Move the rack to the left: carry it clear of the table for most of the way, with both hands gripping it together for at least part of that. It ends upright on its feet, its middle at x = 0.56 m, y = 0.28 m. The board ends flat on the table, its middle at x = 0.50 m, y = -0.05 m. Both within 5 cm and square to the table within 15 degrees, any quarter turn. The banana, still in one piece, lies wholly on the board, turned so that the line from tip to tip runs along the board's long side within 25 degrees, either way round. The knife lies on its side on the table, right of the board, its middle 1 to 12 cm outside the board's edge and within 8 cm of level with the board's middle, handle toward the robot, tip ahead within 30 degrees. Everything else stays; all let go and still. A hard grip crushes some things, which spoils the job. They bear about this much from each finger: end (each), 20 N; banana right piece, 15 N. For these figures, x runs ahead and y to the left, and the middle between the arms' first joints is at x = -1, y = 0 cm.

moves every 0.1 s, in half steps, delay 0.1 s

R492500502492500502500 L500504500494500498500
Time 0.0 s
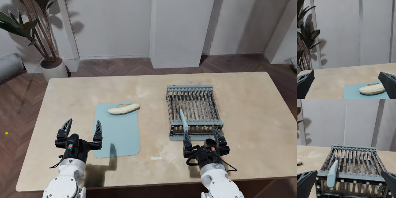C549 R550671363493521598599493509089e559662222 L448666368503504600600504497088e450665225

R483500503486498503500 L500508500487498498500
R466490511477496506489 L502508501476498496500
R455492514467496507489 L503512502466498494500
R446480520463494509485 L507510504461496494500
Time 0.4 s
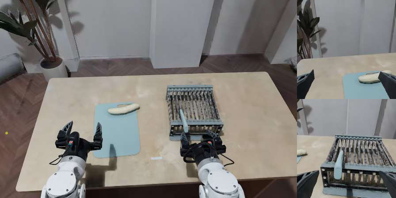C549 R543674363490544589599500512077e557665231 L449672368501529596600501499088e451665228

R441484521465494510490 L507510507459496493500
R464476519480498506494 L506496509479498496500
R461490515472498506489e684470632 L505498510479496496500
R473502509473498504489e700466619 L503512502481498497500
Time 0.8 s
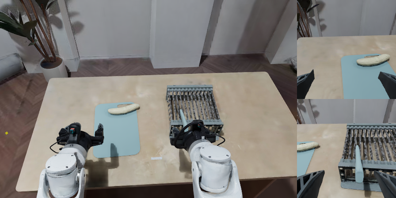C549 R535670367484553583599510513062e559666245 L449675368500549587600497501088e453667237

R460514507452494500494e685450667 L508506510479498496500
R436540506433492499487e642432703 L509526508476496494500
R451542502439492494487e615432675 L508512513480496494500
R437552504431490493493e549436680 L511532505467496495500e311464577
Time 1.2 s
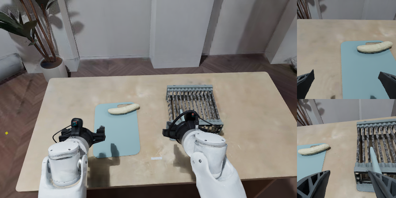C549 R526670370478562575597518514047e570663260 L453678370502558582600491504088e450667244

R417576513433490492491e501442666 L500566500456496502500e329462586
R393590525442492493492e463448648 L496598499450494503500e381464590
R392588534466494494488e449460607 L496616502461492505500e414468566
R407572532488496497491 L497612512481490507500e445476540
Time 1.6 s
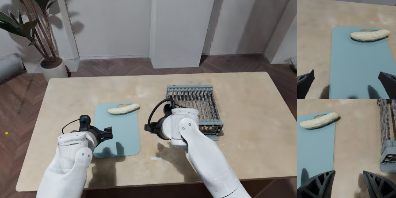C549 R506688374476584549597520512033e569656282 L457695371501574567599490509088e434664253

R430574519493498500495 L491572513497492508500
R439574513493498500500e476482532 L499546509502496504500
R460562510e490482529 L504524505
R476544511 L500510500e483492508
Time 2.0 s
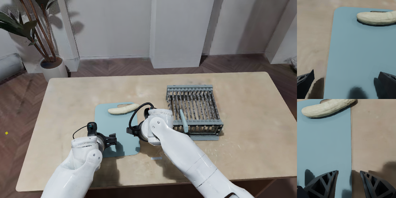C549 R495701376475586546597521512031e563653289 L458703372498574567599492512088e429662257

R490524505 Le483492508
R496508499 L492500502
L494500501
hold
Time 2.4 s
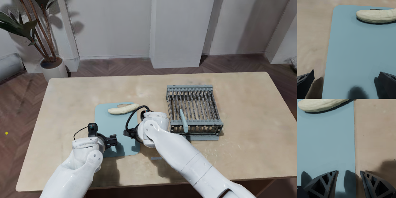C549 R494704377476586545597521512031e562652290 L457703372498574567599492512088e428661257

hold
hold
R497512501 L501514498
R496524499 L502526497
R495530497 L502532497
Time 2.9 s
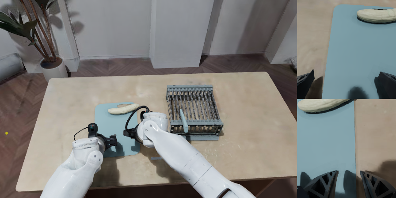C549 R493706377476585546597521512031e562652290 L458706372498574567599492512088e428661257

R496530495 L502532497
R499526494 L502524497
R499522494e508494505 L501518498
R499518497e510494507 L501516498
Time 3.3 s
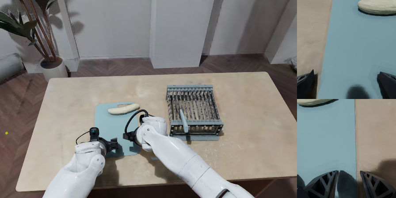C549 R492711376475586545597521512031e562652290 L458711372498574567599492512088e427661257

R506516502 L501516498e492496504
R505510503 L500510500e492496504
R506508499 L497506501
R507508497 L498506499
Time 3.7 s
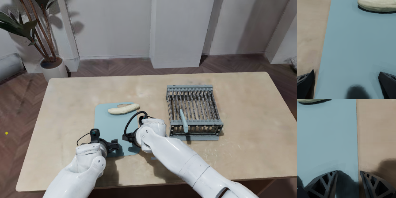C549 R492711377475585546597521513030e562652291 L458712372498574568599492512088e427661257

R505508496 L499506497
R505508496 L501506496
R505508496 L501506496
R505508496 L499506497
R505508496 L499504497
R505508496 L499504497
R505508496 L499504497
R505508496 L499504497
R505508496 L499504497
R505508496 L499504497
R501504496 L504504498
R497500493 L509504497
R492500495 L514502497
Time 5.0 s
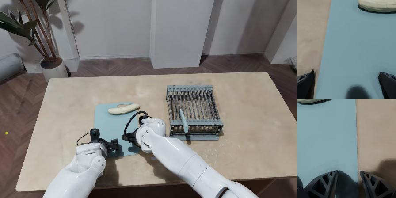C549 R492711377476586546597521512030e561652291 L458712372497574568599493513088e427661258

R484500495 L520502499
R482498495 L524500499
R482496495 L526496500
R484488495 L523492498
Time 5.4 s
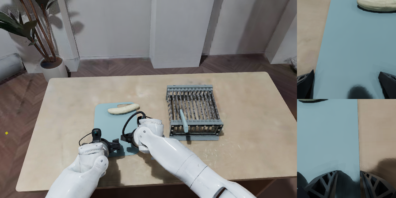C549 R491711376477586546597520512031e560652291 L459712372495574567599494514089e429661258

R486480496 L522486500499502497495
R494482491 L529486495501502496495
R502486487 L539486492
R515490477 L553492482502502497507
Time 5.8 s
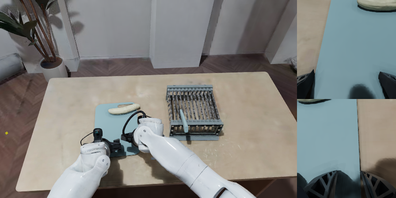C549 R493710375478586546598519511031e563652290 L461711371495575566599494514087e430662258

R527492470e550504482 L564492475
R537494465501496506500e561502476 L574494467501502496500
R543492464502494504500 L581492464502502494500
R550496461 L579492463
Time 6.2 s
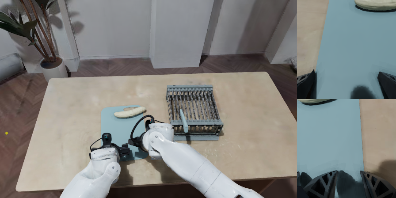C549 R501709369475585546597521514031e573653285 L473711365496574567599494513085e435664255

R560500463 L566492465
R561500461 L565492466
R560500463 L565492466501498498500
R555500467500498500500 L560492470
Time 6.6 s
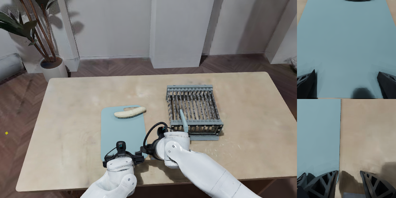C549 R513709361475585546597521514031e584652278 L485711357495574567599495514085e441666251

R549498470 L559492472
R537498476 L542492480
R528498483 L533492486
R517504492 L509494497
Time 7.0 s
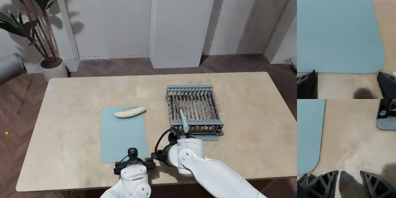C549 R521709356475586545597521515031e592650273 L493711352495575566599494514085e446667249

R514510497e516488501 L497498501
R519508500e519486500 L481498504
R528504504 L472498503
R518500505 L479498503
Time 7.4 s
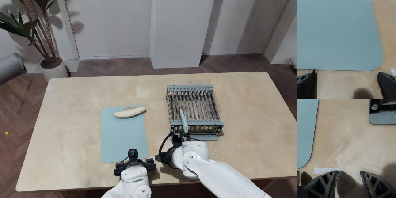C549 R525711356475585545597521515031e595649272 L491712352496574567599493514084e445667249

R509498501 L490498501
L497496501501498498514
L496496502
L496498502500498500496
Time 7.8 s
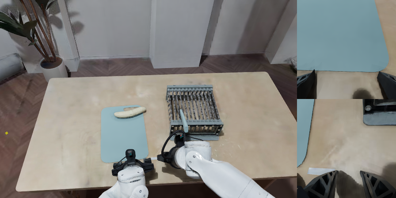C549 R525711356475585545597521514031e596648272 L491712352496574567599493514087e444667248

L496498502
hold
hold
hold
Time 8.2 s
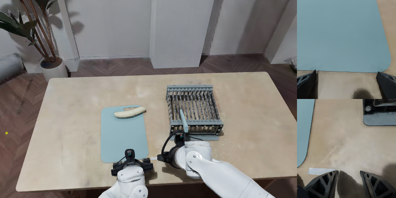C549 R525710356475586545597521514031e596648273 L490711352495574567599493515082e444667248

R500482500 L500478500
R500462500 L501460498
R477456516 L486454507499500494494
R455458533 L469458515496502492494
R425476549 L433474530491502492480
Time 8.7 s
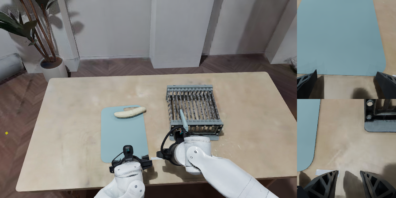C549 R520703360475586545597520514031e591649277 L486704353499577563598490514074e442666249

R414494558 L415490542488502490483
R416502555 L400494547488500490474
R426504552 L403496546488502490482e429476542
R450520536 L416498541491502492476e424470543
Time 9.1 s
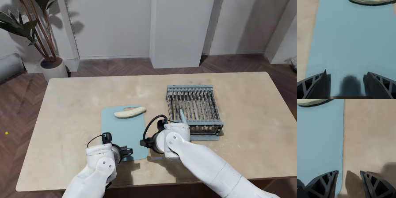C549 R506704369475586545597521514031e580651285 L471705360509583555597481514046e436664253

R470536521500502500500 L414496540493502496484
R490536508 L442514527496500499492
R494526501e497496508 L462532518497498501500
R497522501e501496506 L486534507e459476516
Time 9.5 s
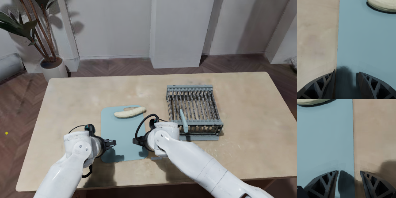C549 R502711371475585545597521513031e574651288 L461709365512585552597478514031e425659259

R501520503 L490524505e457476515
R501512503 L482514505
R501508498 L487512506
R502508497 L496510502
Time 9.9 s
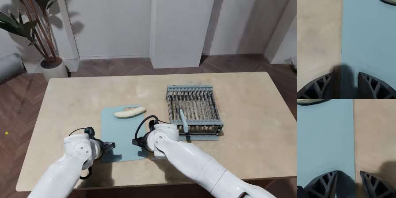C549 R502711372475585546597521514030e574651289 L459712366511584552597478514031e421657260

R502508497 L497508498e490492505
R502508497 L498508496e489494502
R502508497 L496508495
R502508497 L496508495
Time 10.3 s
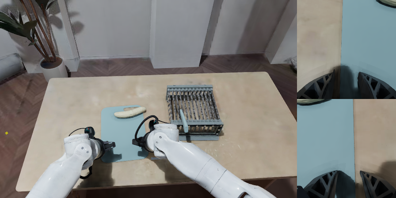C549 R502711372475585546597521514030e574651289 L459712366511584553597478514031e420657261

R502508497 L496508495
R502508497 L498508496
R502508497 L498508496
R502508497 L498508496
R502508497 L498508496
R502508497 L498508496
R502508497 L496508495
R502508497 L496508495
R495506497 L503506495
R489502495 L509502497
R484502495 L516502498
R480502494 L520502499e494494513
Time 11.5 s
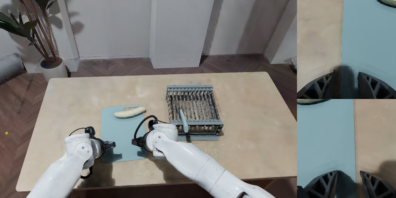C549 R500711372476585546597520513030e573651289 L460712366510585552597479515030e420656262

R482500495 L523498498e491492513
R481496497 L517496499
R482490495 L517490499
R483486496 L517486499
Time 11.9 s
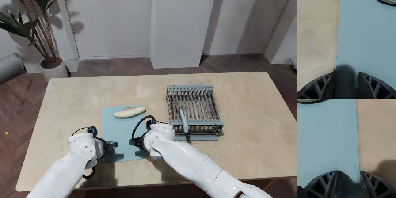C549 R500711372477586546597519512031e572651289 L461712366509585552597481515031e420656263

R483486496 L518486502
R484488499 L517488504e494494506
R484492499 L517490504e494494506
R483492496 L515490503
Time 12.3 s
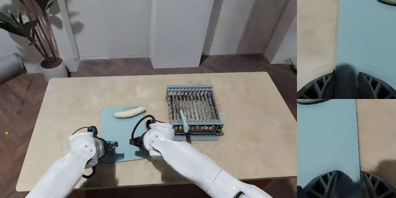C549 R500711372478586546597519512031e572651289 L461711366509585551597481515031e420655264

R483492496 L515492503
R483494496 L515492503
R485494497 L515492503
R485494497 L516492501
R485494497 L516492501
R485494497 L516492501
R485494497 L516494501
R485494497 L516494501
R485494497 L514494500
R485494497 L514494500
R485494497 L516494501
R492496490 L525494495
R500496486 L535496490
R516498475 L552496479
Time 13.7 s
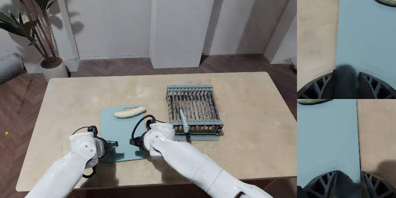C549 R501710371477586546597519513032e574651288 L462711366508585552597481516032e420656263

R527498470 L562496471
R535498465 L570496467
R536498464 L572496466
R539498463499496504500 L573496464
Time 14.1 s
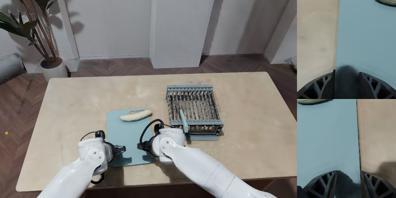C549 R512710365477586546597519513032e583651282 L472711359508585552597482516032e424658261

R537498462 L573496464
R534500463 L570496467
R530500465 L566496469
R520498473 L555494474
